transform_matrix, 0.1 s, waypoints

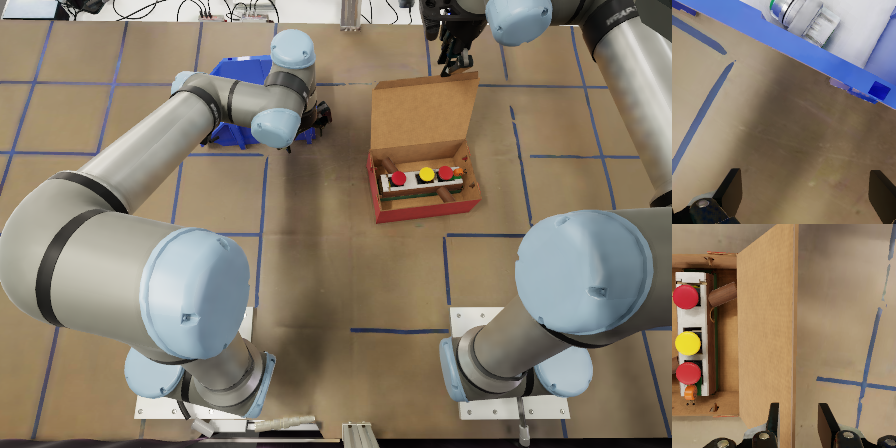R 600 -189 304, 4 1 -100, 99 14 5, 29. L 513 123 132, 0 1 -100, 53 -85 -1, 87. Camera 28 52 959, 31 -1 -95, 0 -100 1
right matrix: -0.143 0.989 0.045 0.600 0.990 0.143 0.013 -0.189 0.007 0.046 -0.999 0.304; gripper: 0.029
left matrix: 0.849 0.528 -0.004 0.513 0.528 -0.849 0.006 0.123 -0.001 -0.007 -1.000 0.132; gripper: 0.087

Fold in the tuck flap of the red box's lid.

right matrix: -0.127 0.991 0.044 0.601 0.992 0.127 0.010 -0.194 0.005 0.045 -0.999 0.272
left matrix: 0.850 0.526 -0.003 0.513 0.526 -0.850 0.004 0.123 0.000 -0.005 -1.000 0.132
